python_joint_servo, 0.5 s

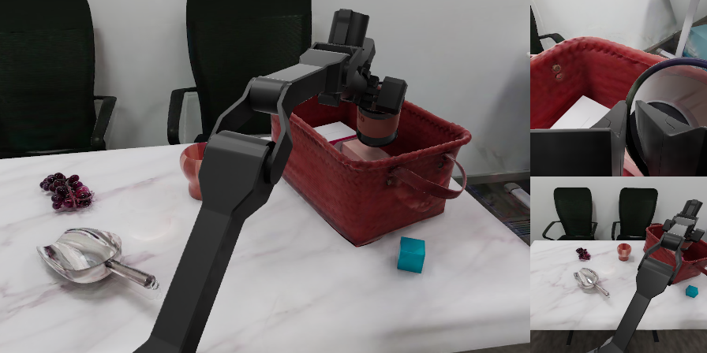R joints -57 138 131 -19 0 4, 375 -571 204, 49 -75 -44, -85 -52 -5, 5. Camera -263 9 529, 74 -42 -53, -49 -87 0
arm.servo_j([-0.990, 2.415, 2.279, -0.327, 0.002, 0.065])
arm.gripper.move(0.005)

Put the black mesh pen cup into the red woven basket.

arm.servo_j([-0.990, 2.482, 2.271, -0.270, 0.003, 0.064])
arm.gripper.move(0.000)
